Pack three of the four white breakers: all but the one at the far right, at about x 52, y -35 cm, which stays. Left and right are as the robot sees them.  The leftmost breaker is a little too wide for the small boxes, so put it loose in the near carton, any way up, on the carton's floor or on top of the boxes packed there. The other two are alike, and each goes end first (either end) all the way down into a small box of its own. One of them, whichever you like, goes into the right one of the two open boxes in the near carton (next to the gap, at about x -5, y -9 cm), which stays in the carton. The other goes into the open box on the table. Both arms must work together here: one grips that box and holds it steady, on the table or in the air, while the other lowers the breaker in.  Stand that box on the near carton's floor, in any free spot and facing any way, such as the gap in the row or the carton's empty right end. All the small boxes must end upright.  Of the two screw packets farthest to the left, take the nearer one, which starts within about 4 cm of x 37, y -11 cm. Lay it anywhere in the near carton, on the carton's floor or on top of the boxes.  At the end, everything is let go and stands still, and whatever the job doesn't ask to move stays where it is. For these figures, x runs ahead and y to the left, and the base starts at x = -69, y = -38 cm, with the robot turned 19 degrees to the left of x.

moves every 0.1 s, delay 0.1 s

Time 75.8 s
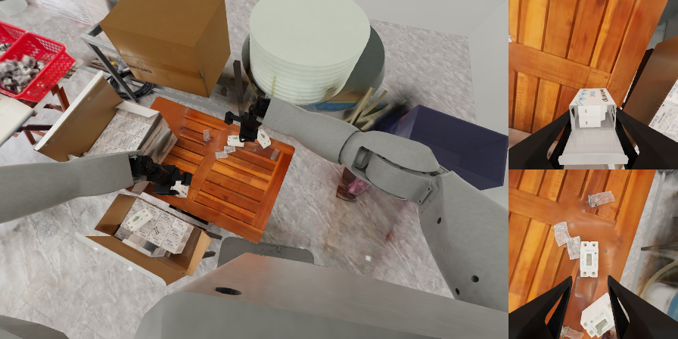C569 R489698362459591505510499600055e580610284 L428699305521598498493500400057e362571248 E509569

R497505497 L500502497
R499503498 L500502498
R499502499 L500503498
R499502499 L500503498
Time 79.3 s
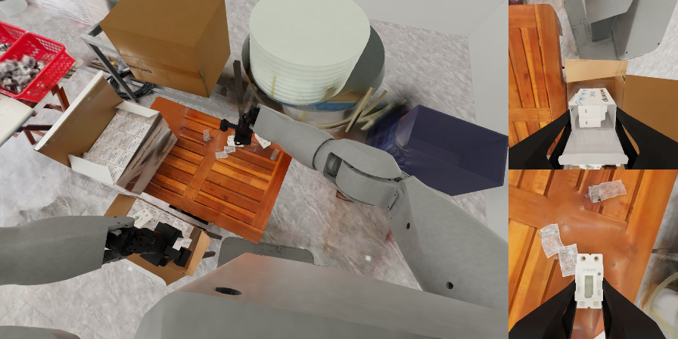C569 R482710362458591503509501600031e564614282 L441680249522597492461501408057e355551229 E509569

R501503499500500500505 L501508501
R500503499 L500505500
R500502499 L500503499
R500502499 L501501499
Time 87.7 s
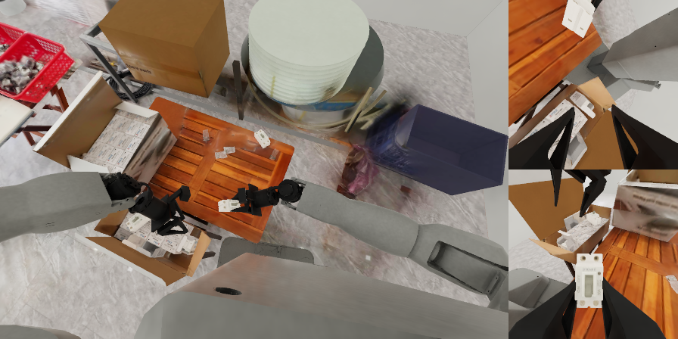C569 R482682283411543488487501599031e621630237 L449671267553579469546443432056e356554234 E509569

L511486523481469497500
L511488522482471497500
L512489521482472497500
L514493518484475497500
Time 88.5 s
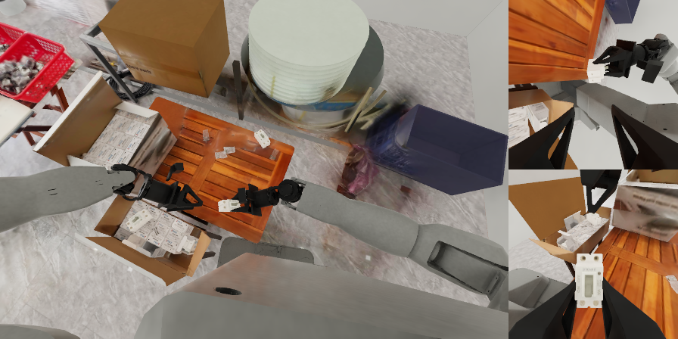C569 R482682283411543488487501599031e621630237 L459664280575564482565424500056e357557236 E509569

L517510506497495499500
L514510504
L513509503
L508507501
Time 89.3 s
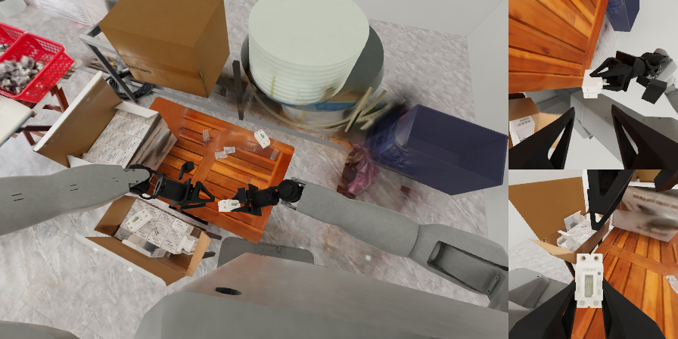C569 R482682283411543488487501599031e621630237 L467668283576563485564423506056e359565240 E509569

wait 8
L501502500
L501503500
L504506500499500499500
L506508499
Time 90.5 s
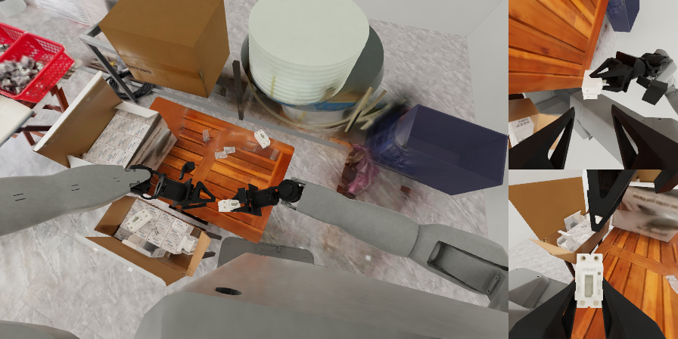C569 R482682283411543488487501599031e621630237 L467669283577563485564423507056e359566241 E509569

L509511499
L511512498
L513513499499499499500
L513514499
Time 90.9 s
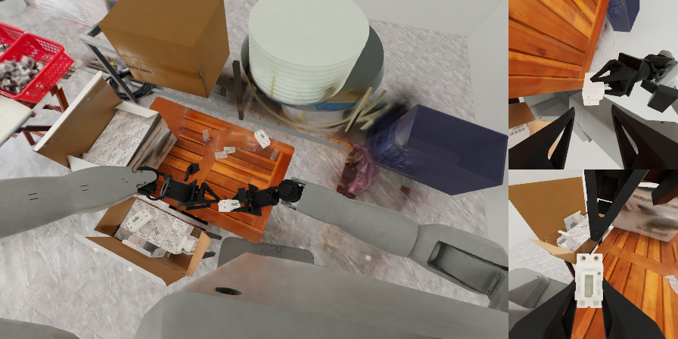C569 R482682283411543488487501599031e621630237 L471673283577562485563423508056e361570242 E509569

L512513498
L510512498500500499500
L508509499500500499494
L505507499500500499494
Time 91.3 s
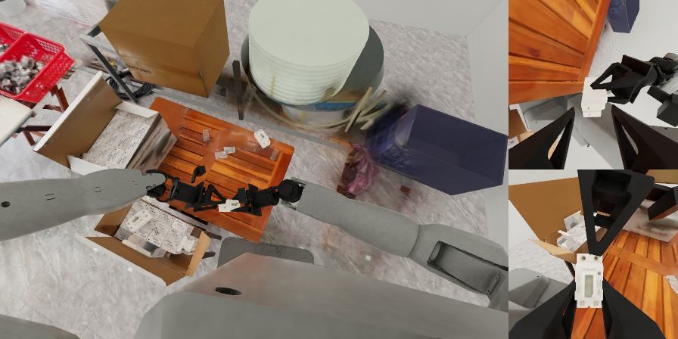C569 R482682283411543488487501599031e621630237 L475676283578561486562422509055e362574244 E509569

L503504499500501499489
L501502500500501500489
L500502500500500500489
L500501500500500500489
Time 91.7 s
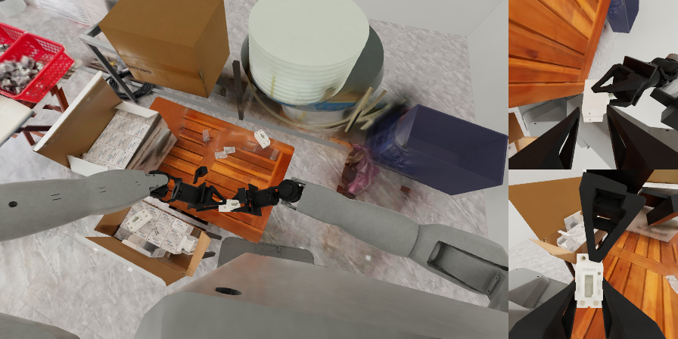C569 R482682283411543488487501599031e621630237 L476678283578561486562422509037e363576245 E509569

L500501499500500500489
L500501499500500500489
L500501499500500500489
L500501500500500500494
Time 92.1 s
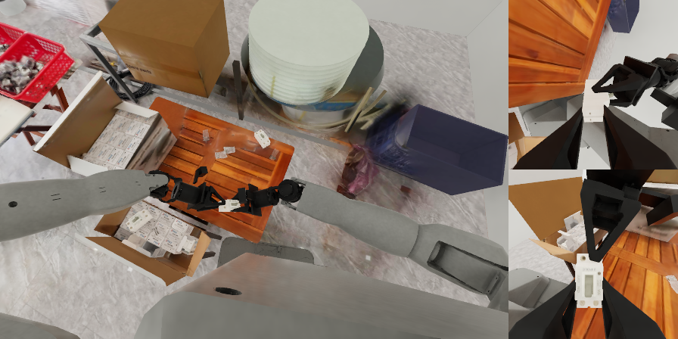C569 R482682283411543488487501599031e621630237 L476678283578561486562422509029e363576245 E509569

R500501500500500500524 L500501500500500500494
R500501500500500500524 L500501500500500500494
R500501500500500500517 L500500499500500499505
hold
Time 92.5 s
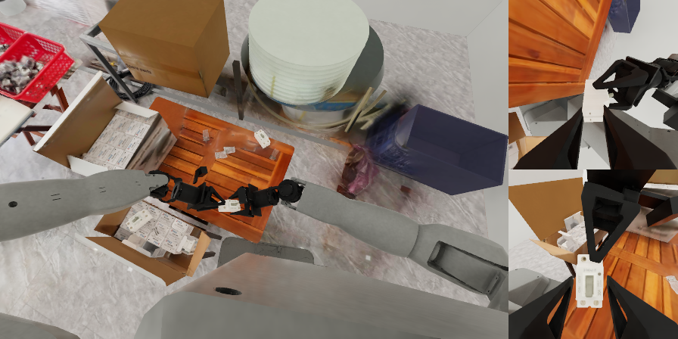C569 R481682282411543488487501599054e621630237 L476678283578561486563423509029e363576245 E509569

hold
R500502500
R500502500
R502502501500500500516 L499500500
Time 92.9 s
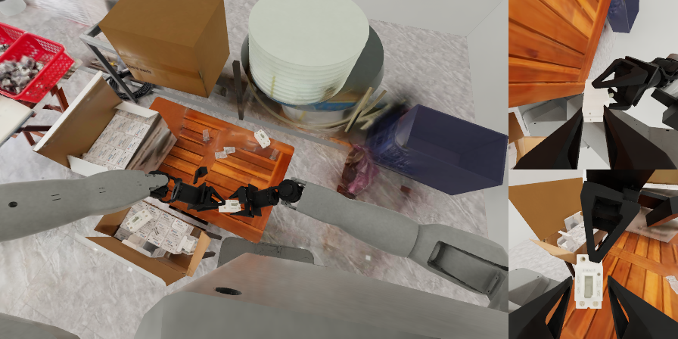C569 R481682282411543488487501599055e621630237 L476678283578561485562422509029e363576245 E509569

R504502501500500500516 L497499500
R509501501500500500509 L493497499500501501500
R514501502 L490495498
R521501504 L481493496500503504500
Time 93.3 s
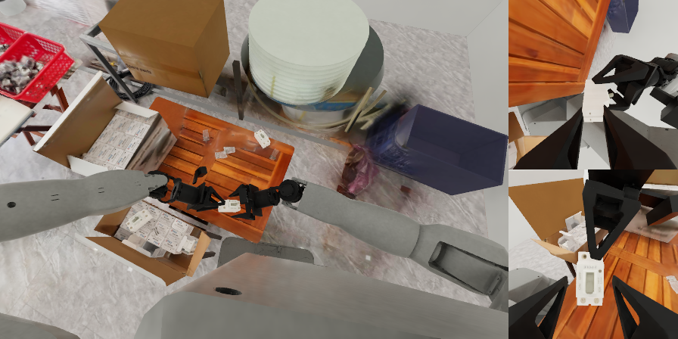C569 R484682282411543487486501599070e623629236 L475677283578561486562422509029e362574244 E509569

R526501506 L474492493500505507500
R532501507 L464492489501508512500
R536501507 L457491488502509515500
R536501507 L448491484501512519500
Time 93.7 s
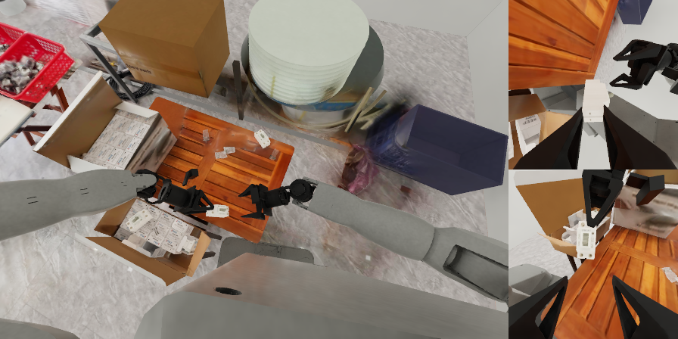C569 R492682282411543486486502599070e628627234 L464675278569569479571430504029e360567241 E509569

R534500508 L442492481501514522500
R527500508 L437493478502517526500
R523500507 L435494476502518527500
R516500505 L439496476501517526500
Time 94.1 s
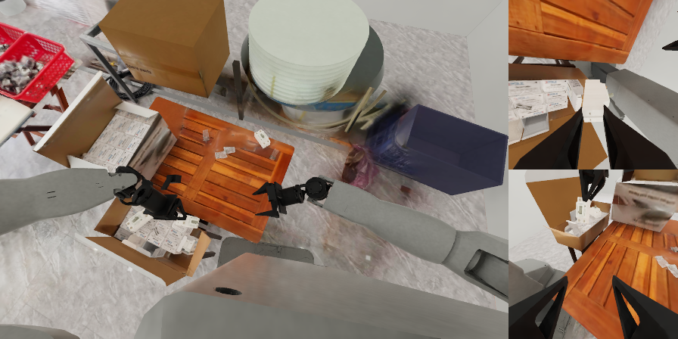C569 R505682284411543487486502599070e635622231 L438673268532589469590461482029e356554235 E509569

R512500504 L443499477501516524500
R507500503 L452503478500514521500
R503500503e500502497 L460506478499512518500
R501499503e499503498 L470510481499509513500
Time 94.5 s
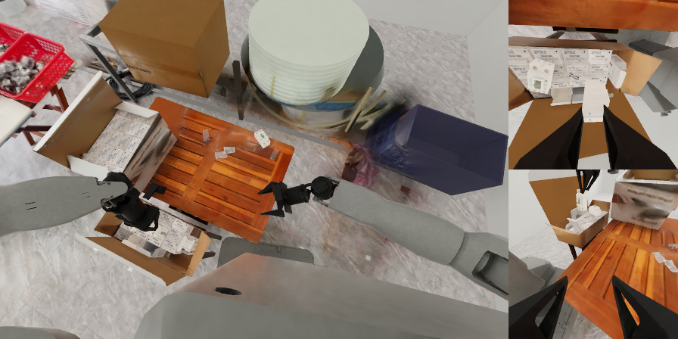C569 R508682285411543487486502599070e637621230 L419673263500595468593488465029e356548232 E509569

R500500503 L476511484499507510500
R500503499 L485513489498504507500
R499503498 L492513492498502504500
R500502499 L498513495
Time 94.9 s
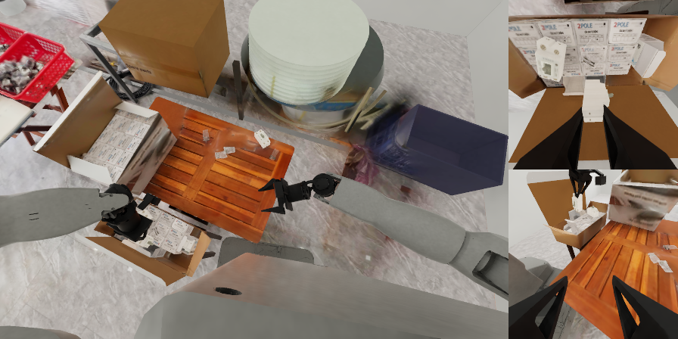C569 R508681287410543488487501599070e637621230 L410677257485593467591499458029e356549231 E509569

L499511496
R501502500 L499507498
L500505499
L500503500
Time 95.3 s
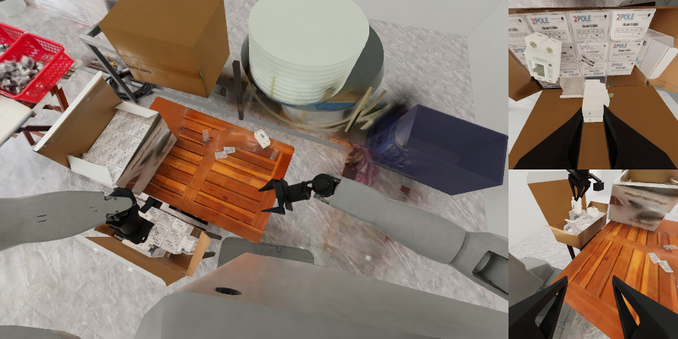C569 R508681287410543488487501599070e637621230 L410680255485593466591499458029e356551232 E509569

L500502500
L499502500
L500502500
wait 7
L499502499499501501500
L499503499
L499504496
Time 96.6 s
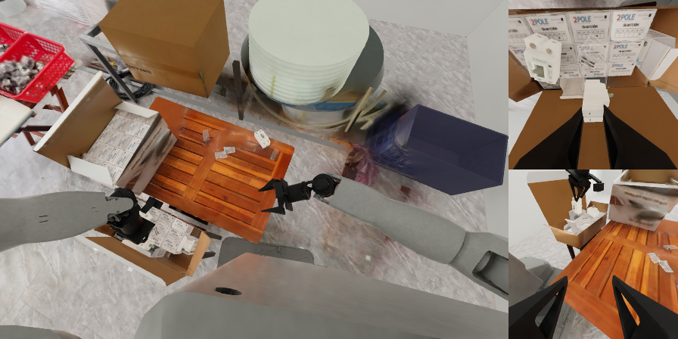C569 R508681287410543488487501599070e637621230 L410681255484593466590500457029e356552232 E509569

L498505493499499501500
L498507492
L498509494499499501500
L499510494
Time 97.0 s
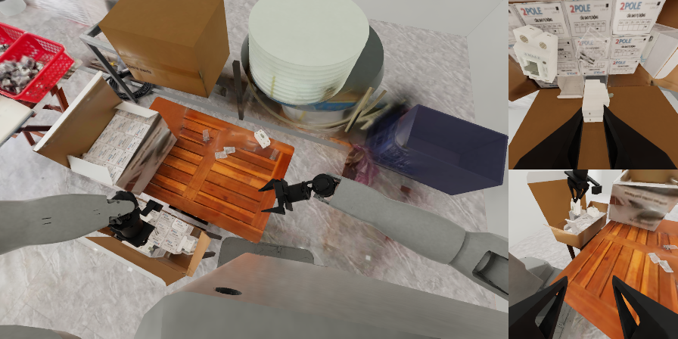C569 R508681287410543488487501599070e637621230 L410682253483592465591500458029e356553233 E509569

L498511493498500501500
L498511494
L499511497
L501508500
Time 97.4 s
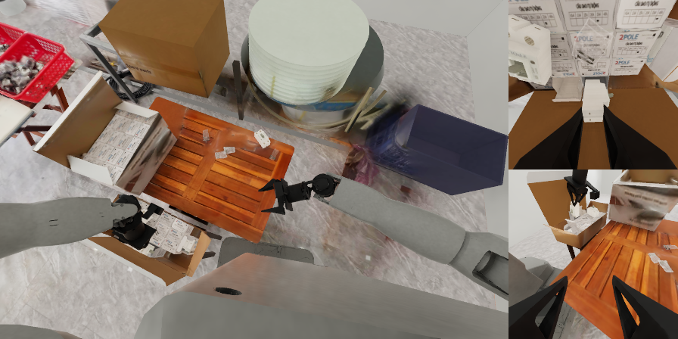C569 R508681287410543488487501599070e637621230 L409686251482591463591501458029e356555233 E509569

L501507502
L501505504
L502505505
L502504506
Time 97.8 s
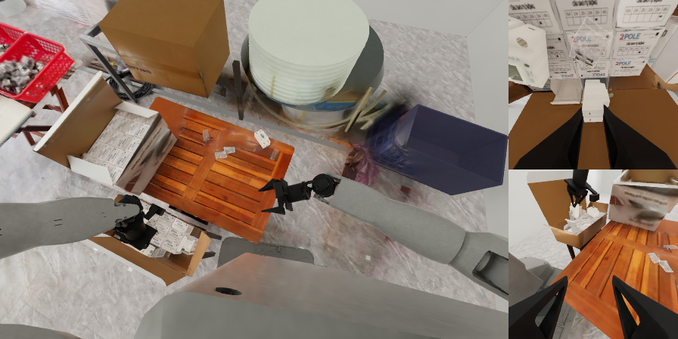C569 R508681287410543488487501599070e637621230 L409687251482591462590500457029e357557234 E509569

L503504507
L502505508503499499500
L502505507503499499500
L501506505505499498500
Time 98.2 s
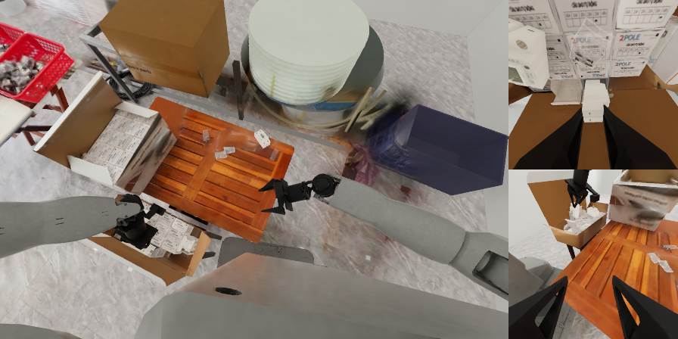C569 R508681287410543488487501599070e637621230 L409688252482591463590500457029e357558234 E509569

L499504501504500498500
L497504498504499498500
L497504497505499498500
L496505496506500498500
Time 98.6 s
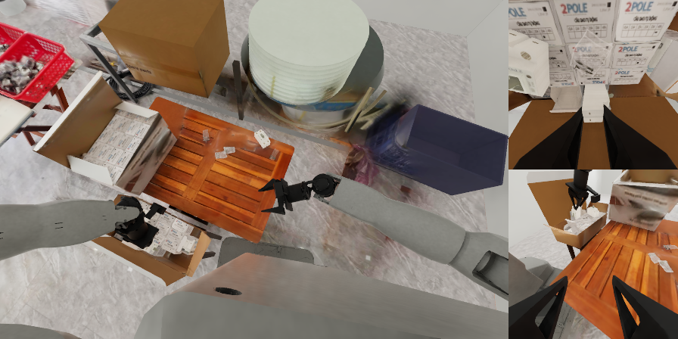C569 R508681287410543488487501599070e637621230 L410690252486594469591500458029e356557233 E509569

L496506495506500497500
L496508496505500497500
L495509496505500498500
L495512497504500499500
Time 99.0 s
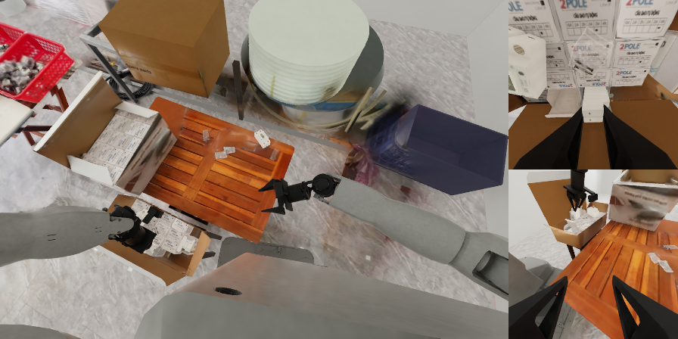C569 R508681287410543488487501599070e637621230 L409693251489596476591499458029e356555232 E509569

L496514497
L496515498501499500500
L500516499
L501514498
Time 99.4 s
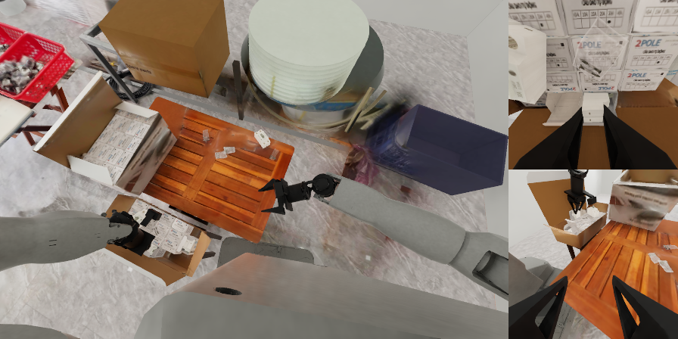C569 R508681287410543488487501599070e637621230 L406697250489597479591501458029e356556232 E509569

L501512499
L501509500
L500508501
L500504500
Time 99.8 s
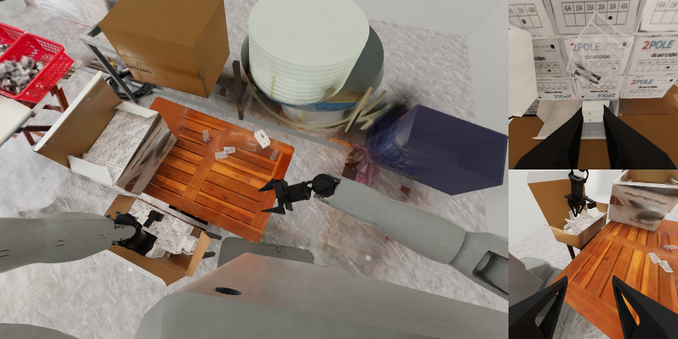C569 R508681287410543488487501599070e637621230 L406701249489597479591501459029e357559233 E509569

L500502500
hold
hold
L500501500500500499514
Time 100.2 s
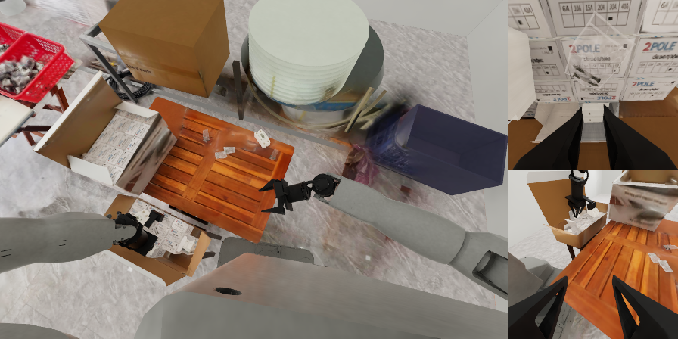C569 R508681287410543488487501599070e637621230 L407702249490597479591501459029e357560233 E509569

L500501500501500499514
L500501500501500500511
hold
hold
